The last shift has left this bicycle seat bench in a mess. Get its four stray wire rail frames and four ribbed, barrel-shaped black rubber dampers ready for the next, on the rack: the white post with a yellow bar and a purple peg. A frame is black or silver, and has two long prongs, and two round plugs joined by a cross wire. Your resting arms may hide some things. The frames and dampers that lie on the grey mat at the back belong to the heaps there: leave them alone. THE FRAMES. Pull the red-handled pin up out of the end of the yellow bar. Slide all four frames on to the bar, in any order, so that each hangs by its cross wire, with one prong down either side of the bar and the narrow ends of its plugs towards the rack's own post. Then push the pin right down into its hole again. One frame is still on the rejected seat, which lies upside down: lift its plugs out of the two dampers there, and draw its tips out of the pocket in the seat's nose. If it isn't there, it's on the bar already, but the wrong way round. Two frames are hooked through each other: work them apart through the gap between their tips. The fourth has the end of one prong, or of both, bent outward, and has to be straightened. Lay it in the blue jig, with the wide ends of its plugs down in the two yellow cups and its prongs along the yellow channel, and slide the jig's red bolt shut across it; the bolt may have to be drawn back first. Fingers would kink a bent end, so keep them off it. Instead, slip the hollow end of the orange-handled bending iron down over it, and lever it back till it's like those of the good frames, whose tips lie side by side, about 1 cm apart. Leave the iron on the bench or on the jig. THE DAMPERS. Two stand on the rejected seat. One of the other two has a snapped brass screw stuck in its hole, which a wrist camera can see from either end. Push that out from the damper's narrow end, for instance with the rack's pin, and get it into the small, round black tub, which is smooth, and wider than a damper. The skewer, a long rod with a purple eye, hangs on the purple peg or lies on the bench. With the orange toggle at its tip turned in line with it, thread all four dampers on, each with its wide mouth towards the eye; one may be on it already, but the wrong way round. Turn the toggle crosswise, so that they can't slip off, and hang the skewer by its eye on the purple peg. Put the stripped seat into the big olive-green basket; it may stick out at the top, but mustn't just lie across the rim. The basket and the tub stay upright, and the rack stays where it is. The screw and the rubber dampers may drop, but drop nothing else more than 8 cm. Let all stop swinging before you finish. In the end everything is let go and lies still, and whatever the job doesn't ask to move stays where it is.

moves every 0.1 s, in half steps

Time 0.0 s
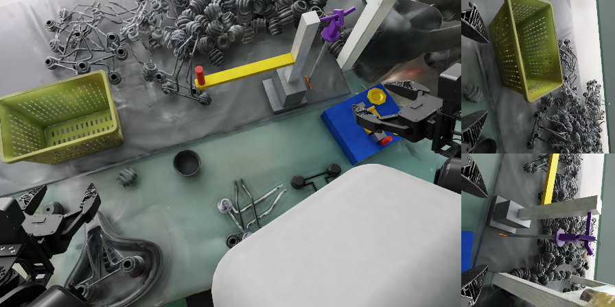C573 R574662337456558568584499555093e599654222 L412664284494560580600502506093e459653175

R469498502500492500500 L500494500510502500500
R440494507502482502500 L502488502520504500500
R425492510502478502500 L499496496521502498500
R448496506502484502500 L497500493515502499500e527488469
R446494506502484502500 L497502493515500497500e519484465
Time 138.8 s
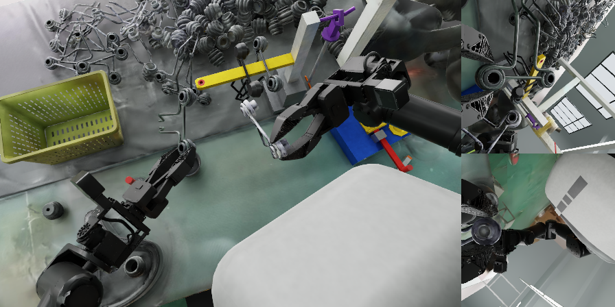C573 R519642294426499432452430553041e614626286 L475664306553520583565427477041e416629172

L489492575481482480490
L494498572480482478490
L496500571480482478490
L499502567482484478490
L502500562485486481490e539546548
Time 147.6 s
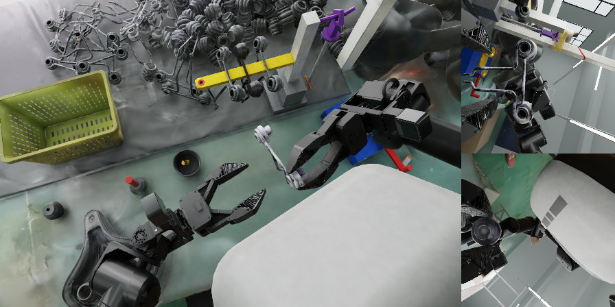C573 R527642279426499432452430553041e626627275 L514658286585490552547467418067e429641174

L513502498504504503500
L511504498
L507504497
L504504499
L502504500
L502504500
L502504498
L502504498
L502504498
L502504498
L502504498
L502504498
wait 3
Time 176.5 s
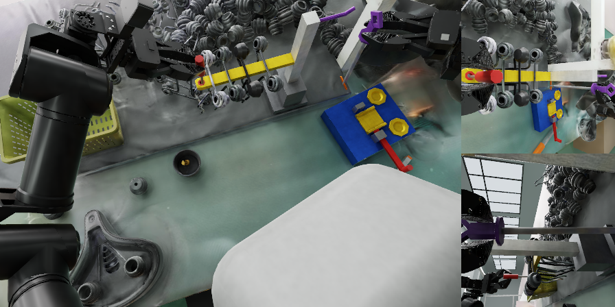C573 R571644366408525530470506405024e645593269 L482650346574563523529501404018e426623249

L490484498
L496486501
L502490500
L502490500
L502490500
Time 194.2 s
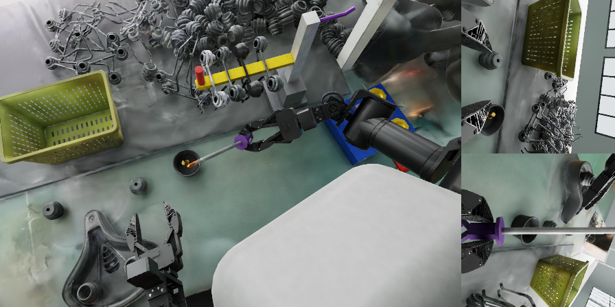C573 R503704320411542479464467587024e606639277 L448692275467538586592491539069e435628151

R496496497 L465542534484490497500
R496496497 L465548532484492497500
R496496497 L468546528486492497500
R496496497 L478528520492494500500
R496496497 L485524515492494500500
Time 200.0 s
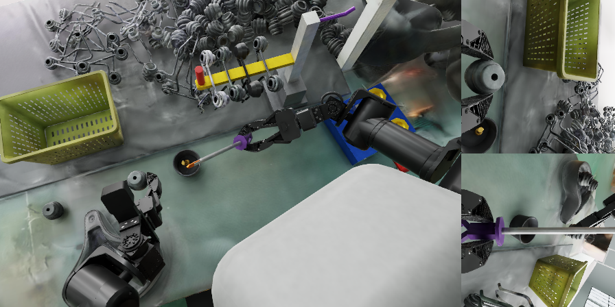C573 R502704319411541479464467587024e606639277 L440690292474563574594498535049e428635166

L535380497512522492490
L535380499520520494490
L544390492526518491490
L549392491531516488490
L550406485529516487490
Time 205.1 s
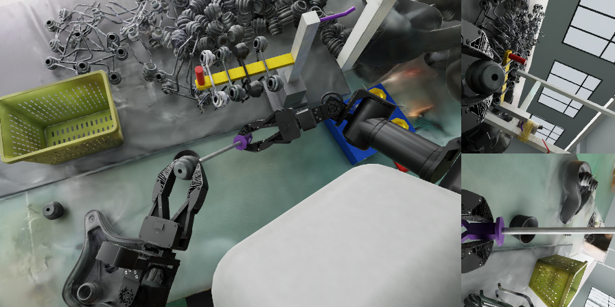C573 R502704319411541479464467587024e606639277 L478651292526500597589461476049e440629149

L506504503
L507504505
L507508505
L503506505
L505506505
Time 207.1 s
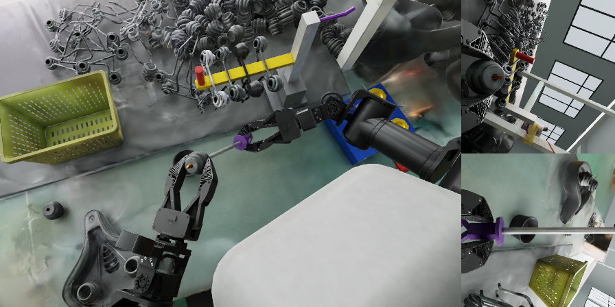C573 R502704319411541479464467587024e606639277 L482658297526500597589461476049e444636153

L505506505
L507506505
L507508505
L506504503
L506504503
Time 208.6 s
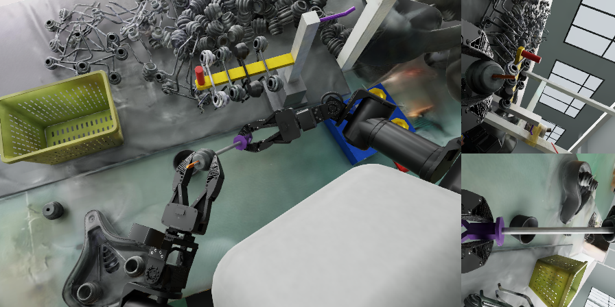C573 R502704319411541479464467587024e606639277 L485663300526500597589460476049e449640156

hold
hold
L500498500502500500517
L500498500502500500517
L500502500500500500515
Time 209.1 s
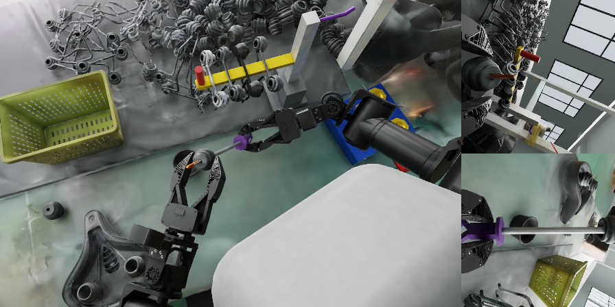C573 R502704319411541479464467587024e606639277 L485662300526499597589461476060e449640156

L500502500500500500507
hold
hold
hold
hold
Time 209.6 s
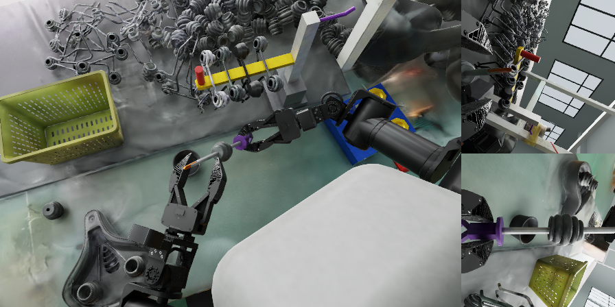C573 R502704319411541479464467587024e606639277 L485663300526499597589461476064e449640155

L489500471
L481500443498498500500
L477508430
L486506457
L465510479487494506500
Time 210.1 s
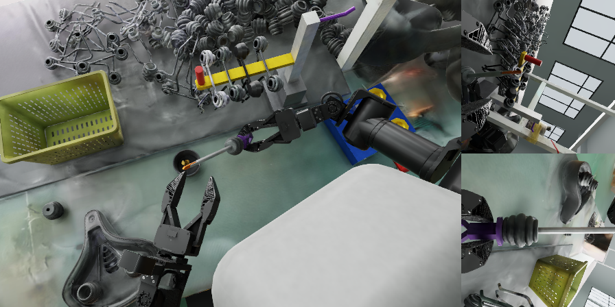C573 R502704319411541479464467587024e606639277 L480663289524502597589461478064e447632148

L440510484480490510500
L442504485484490511500
L440508486482490511505e486462479
L434510485480488510505e486460479
L435506487484488511500
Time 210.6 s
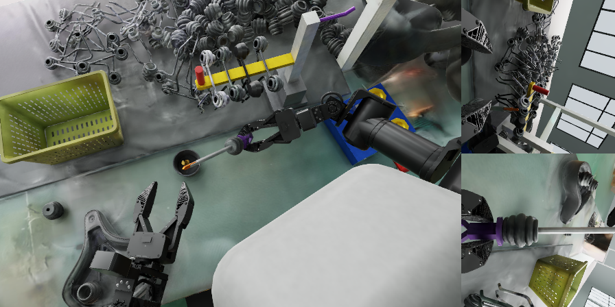C573 R502704319411541479464467587024e606639277 L464666285513521597594467494068e441622143

L440512486482492511500
L434516485480490510500
L431514487481490513500e487474491
L433518487484490511500e493482493
L429518486484490511500
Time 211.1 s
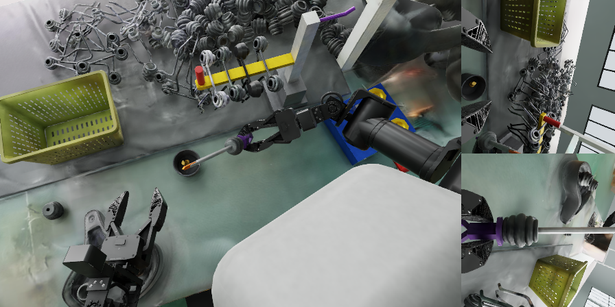C573 R502704319411541479464467587024e606639277 L447672281502538592597476508069e436615141

L429522486482490511500
L456510494491494506500
L459510492493496507500
L445524487486494508500
L429528486484494509500e493498503
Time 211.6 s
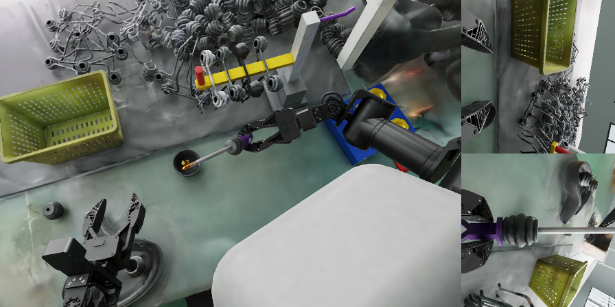C573 R502704319411541479464467587024e606639277 L434677278494549587597484516069e433613142

L456514494493496507500e502502500
L454512495495496505500
L443524489491498506500
L429528486488498508500
L457516492493500505500
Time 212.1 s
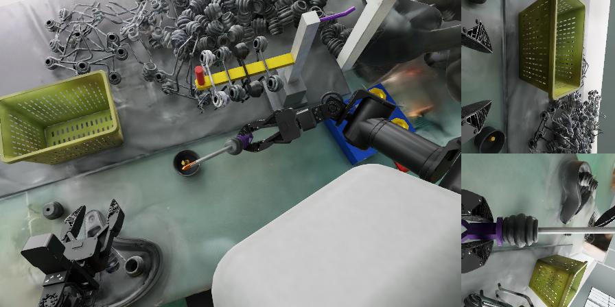C573 R502704319411541479464467587024e606639277 L420682275489555583598490519069e430612143

L458516494495502505500
L447526490493502505500e495504507
L431532487493502507500e492506509
L454514493
L454518493497502504500
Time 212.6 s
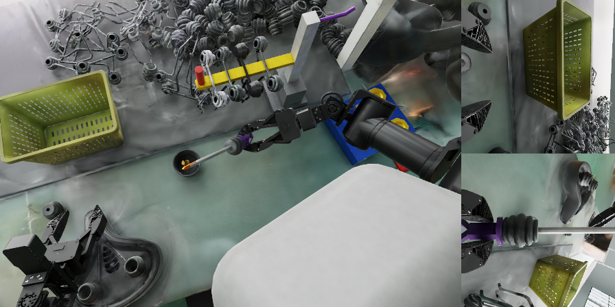C573 R502704319411541479464467587024e606639277 L409688273490559580598494517069e428612145

L447526492497508504500
L431534487495508507500
L454520493497504506500
L458520494499506504500
L449528492500512502500
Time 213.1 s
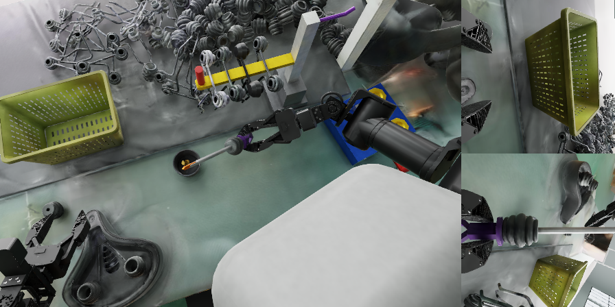C573 R502704319411541479464467587024e606639277 L397695271494560580600498509069e424612148

L436540485497514504500
L459526492498508502500e493514515
L461528492500510500500e494520519
L453534493504518501500
L440542486502516502500
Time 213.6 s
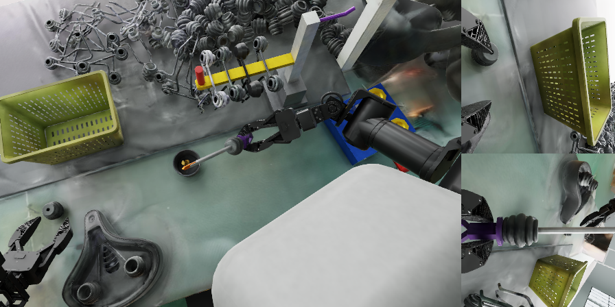C573 R502704319411541479464467587024e606639277 L384703268504559581600499496069e420616154

L459530490500510502500
L469524494500510500500
L472522497502512500500
L468522496500508502500
L476518497500508500500
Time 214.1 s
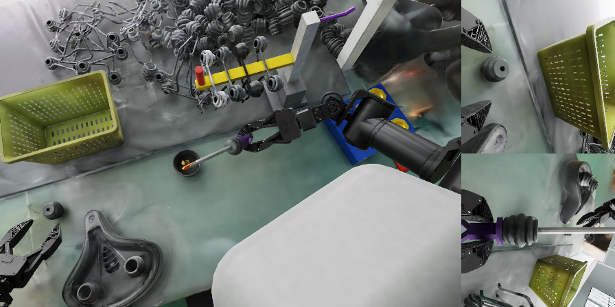C573 R502704319411541479464467587024e606639277 L377708266512558580599499486069e417620161

L482512499502506500500
L484512497500504500500
L488510498500504500500
L490508500
L490508500500504500500
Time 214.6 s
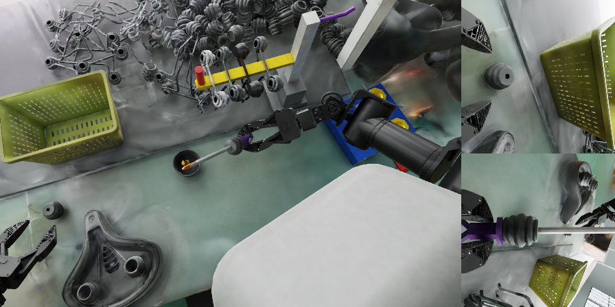C573 R502704319411541479464467587024e606639277 L373711266515558580598500482069e416623166

L492508500
L490508500500502500500
L496504501
hold
hold
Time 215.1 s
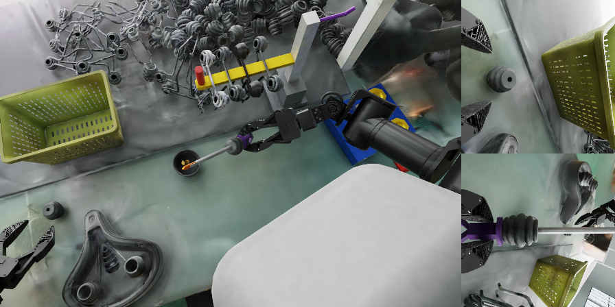C573 R502704319411541479464467587024e606639277 L372712266516558580598499480069e415625169

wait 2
L507512518
L510522531502498500500
L512522533
L511520527
L506514522
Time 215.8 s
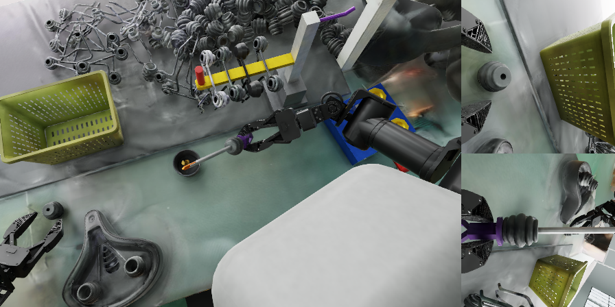C573 R502704319411541479464467587024e606639277 L374716272516557581598500481069e416629173

L505512517
L501510515
L502508513
L500506510
L500508510500498500500
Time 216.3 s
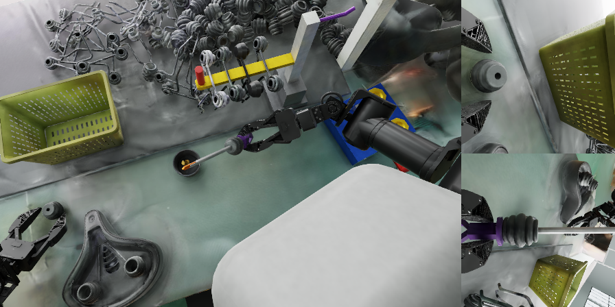C573 R502704319411541479464467587024e606639277 L375718275516557581598500481069e417631175

L500508510
L502508509
L501504506
hold
hold
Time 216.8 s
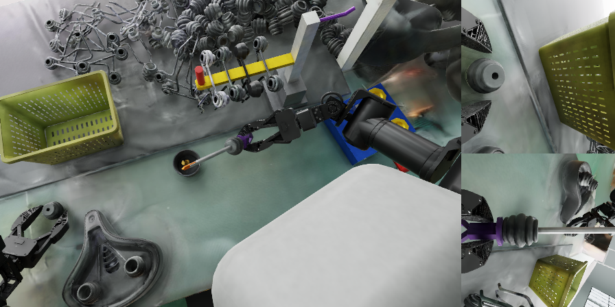C573 R502704319411541479464467587024e606639277 L375719276516557581598500481069e417632177

hold
L498500500500498500460
L500500500500500500460
L500500500500500500460
L500500500500500500460
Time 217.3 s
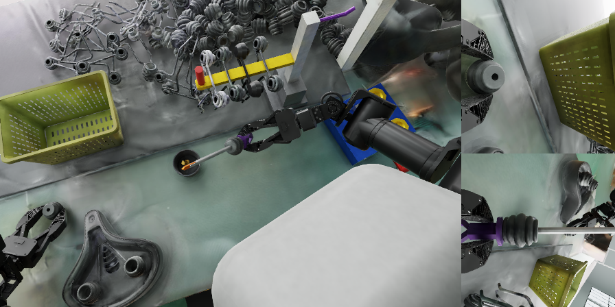C573 R502704319411541479464467587024e606639277 L375720276515557581598500482050e417632176

L500500500500500500460
L500500500500500500460
L500480500
L500462500
L510444502504502499490
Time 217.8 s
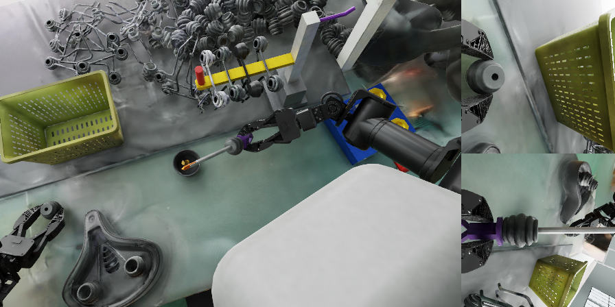C573 R502704319411541479464467587024e606639277 L376715277516557581598499482050e416629173

L524438503507504497490
L548430503509506494490
L566420505514510492490
L578418505516512491490
L578420505516510491490e523486454
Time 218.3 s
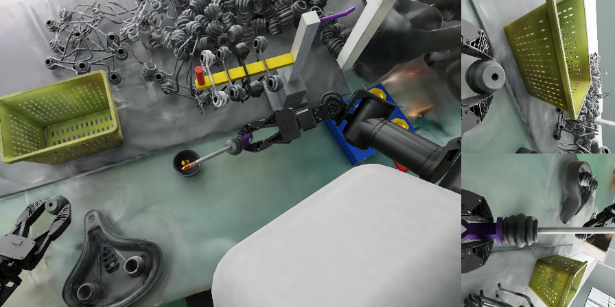C573 R502704319411541479464467587024e606639277 L391696278525546585596495474050e417622162

L580422506516510491490e529492457
L580422506516510491490
L582424508516510491490
L584428508516508491490
L586430507514508491490
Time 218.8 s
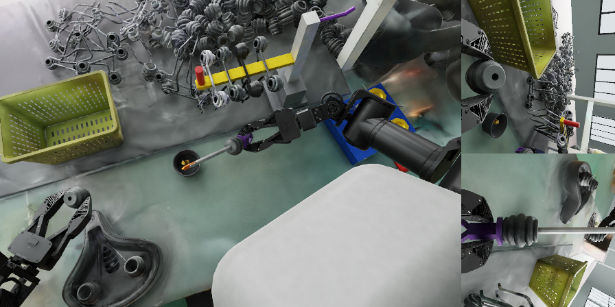C573 R502704319411541479464467587024e606639277 L413678280536532588593491465050e423620153

L588430507514510491490
L588430507516510491490e533508476
L590432507516508489490e537514479
L590434509516508489490
L592438508516510491490
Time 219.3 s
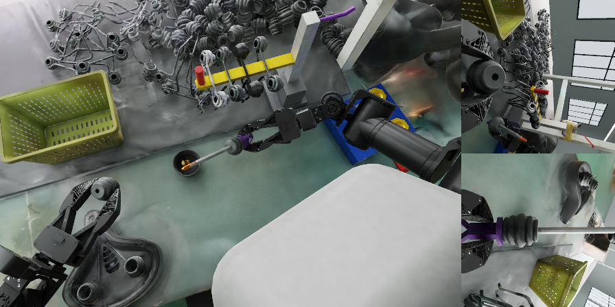C573 R502704319411541479464467587024e606639277 L436661283545516588589489456050e430620148

L582450506514510491490
L573460504512508492490
L566462505512508492490e525518497
L540474504507504495490e518516500
L540478506507504495490
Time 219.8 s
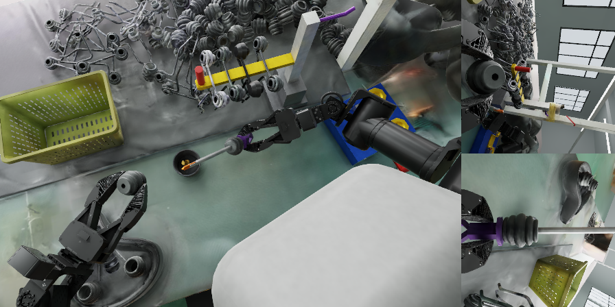C573 R502704319411541479464467587024e606639277 L452652284551505586586488450050e435623147

L556472507512508492490
L564468506514508491490
L542478502509506494490
L534484503507504495490
L534484503507504495490
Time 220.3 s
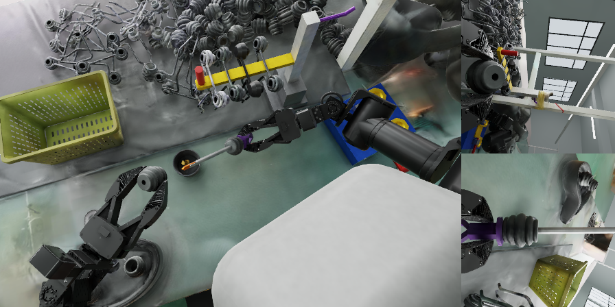C573 R502704319411541479464467587024e606639277 L463647285556495583582488444050e437627148

L534484503507504495490
L526486503507504497490
L522488502505504497490e515516505
L518490501e516514503
L514492503505502497490
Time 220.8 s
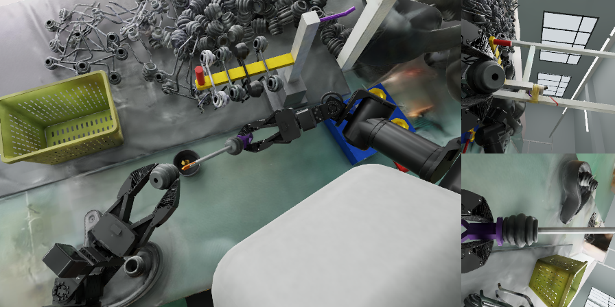C573 R502704319411541479464467587024e606639277 L469644285558491581580488441050e440630149

L512492502
L510496502
L512494500502502498490
L512494500
L506496501
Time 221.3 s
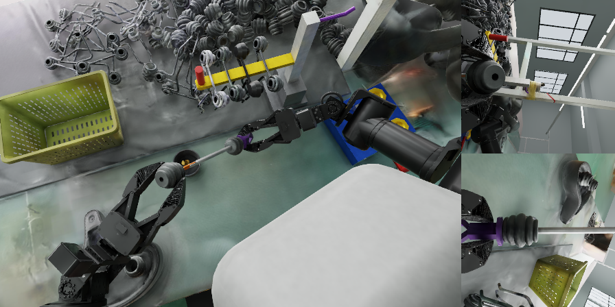C573 R502704319411541479464467587024e606639277 L472643286559488580579488440050e441632150

hold
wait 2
L503508505500502498490
L504520511499502496490
L506524511
L510520512
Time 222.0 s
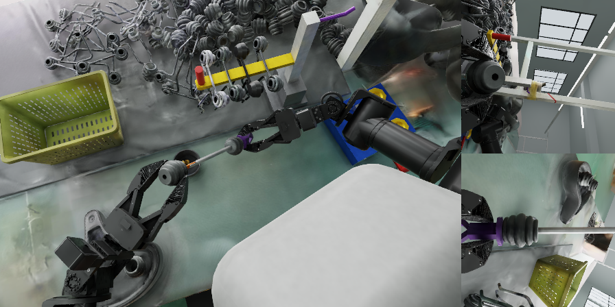C573 R502704319411541479464467587024e606639277 L473647288559488580579487439050e442634153

L507512505
L505510505
L507510507
L509510508
L504506503
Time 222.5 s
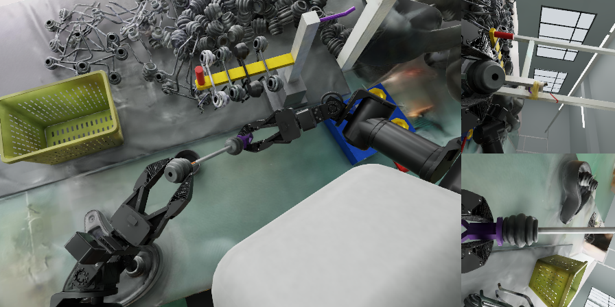C573 R502704319411541479464467587024e606639277 L475649289560488579578487439050e443636155

L504506503
L503508505
L505510507
L505510505
L504506503
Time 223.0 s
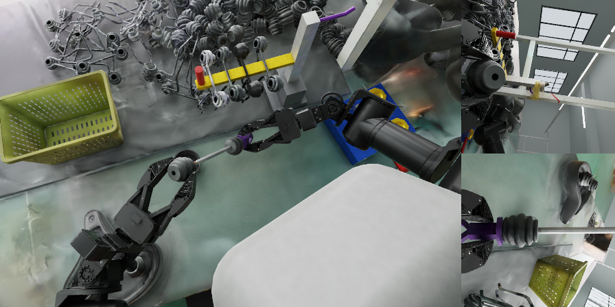C573 R502704319411541479464467587024e606639277 L476651290560488579578487439050e443638156

hold
hold
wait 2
L500504502
L502508502
L504510503502500498490
